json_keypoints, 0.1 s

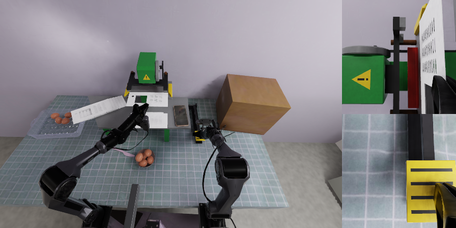R 416 -288 85, 47 1 -88, 2 -100 0, 0. L 454 51 312, 87 -49 1, 1 -1 -100, 2. Camera -69 -65 893, 63 -2 -78, 0 -100 3
{"right": {"points": [359.7, -289.1, 191.3, 415.9, -277.8, 85.4, 416.2, -297.8, 85.3]}, "left": {"points": [349.5, 110.0, 310.8, 453.9, 50.7, 301.2, 453.7, 50.8, 323.1]}}

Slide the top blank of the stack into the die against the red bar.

{"right": {"points": [359.8, -289.2, 191.3, 415.9, -277.8, 85.4, 416.3, -297.7, 85.3]}, "left": {"points": [374.3, 110.5, 304.0, 478.9, 51.5, 294.3, 478.8, 51.5, 314.3]}}
